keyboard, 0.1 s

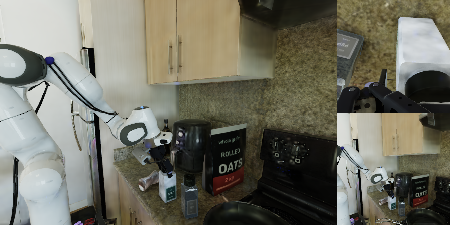R -21 396 715, 29 95 15, -49 1 87, 89. Camera 530, 0 14 99, 100 2 0

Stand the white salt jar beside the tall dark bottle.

> d1 f3 w1
